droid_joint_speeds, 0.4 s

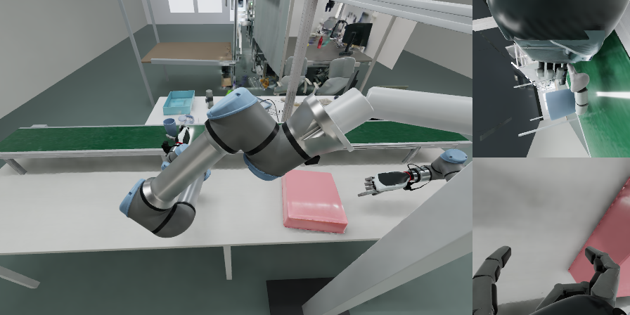R joints 18 -112 132 -165 -104 213, 212 -230 -86, 23 28 -93, -18 95 25, 98, tips 21 77 195, 20 188 193, 5 133 125, -17 130 124, -39 129 119. L joints -69 -81 -89 -17 82 -166, 698 882 44, 66 75 1, 75 -66 0, 99, tips -29 70 199, -31 182 197, -13 128 130, 9 128 128, 31 129 121. Camera -387 545 807, 72 -5 -69, -7 -100 0

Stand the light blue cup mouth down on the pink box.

[0.00, 0.00, 0.00, 0.00, 0.00, 0.00, 0.00, 0.000, 0.000, 0.000, 0.000, 0.000, 0.000, 0.000, 0.000, 0.000, 0.000, 0.000, 0.000, 0.000, 0.000, 0.000, -0.05, -0.05, 0.09, -0.04, 0.04, 0.00, 0.17, 0.001, 0.018, 0.002, 0.003, -0.016, 0.000, 0.000, 0.000, 0.000, 0.000, 0.000, 0.000, 0.000, 0.000, 0.000]
